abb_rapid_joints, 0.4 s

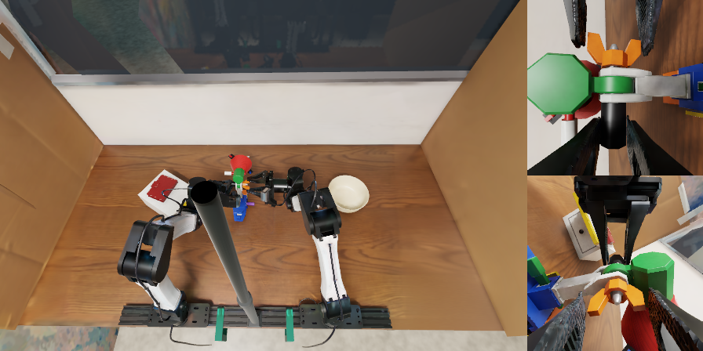R joints 13 138 75 66 -74 -64, 451 26 133, 4 100 0, 41 -2 91, 55. L joints -10 100 46 27 21 87, 447 110 137, 75 -50 -43, -47 4 -88, 20. Camera -91 -44 1017, 55 2 -83, 1 -100 -1
T_ROB_R: MoveAbsJ [13.3,138.4,75.2,65.5,-73.9,-64.0], vmax, fine, tool0;
T_ROB_R: g_MoveTo 55.2;
T_ROB_L: MoveAbsJ [-10.1,100.3,46.0,27.5,21.3,87.4], vmax, fine, tool0;
T_ROB_L: g_MoveTo 19.7;

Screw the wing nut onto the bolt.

T_ROB_R: MoveAbsJ [13.3,139.0,75.3,67.3,-73.9,-62.4], vmax, fine, tool0;
T_ROB_R: g_MoveTo 0.0;
T_ROB_L: MoveAbsJ [-10.1,100.3,46.0,27.5,21.3,87.2], vmax, fine, tool0;
T_ROB_L: g_MoveTo 0.0;
